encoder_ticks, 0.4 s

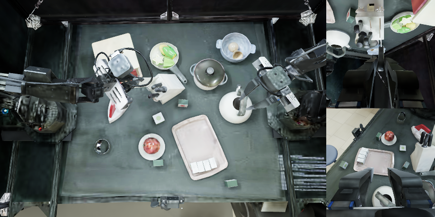R joints -22 -42 36 38 67 -57, -24 -201 284, -35 63 -69, 87 49 0, 25. L joints -5 -24 36 40 45 -57, 69 117 226, 40 -61 -68, 85 53 2, 9. Camera -196 25 925, 24 1 -97, -1 -100 -1
1797,1565,2462,2480,2808,1400,25,1993,1775,2461,2503,2558,1397,9

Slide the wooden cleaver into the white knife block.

1797,1565,2462,2480,2808,1400,26,2024,1798,2421,2438,2564,1464,0
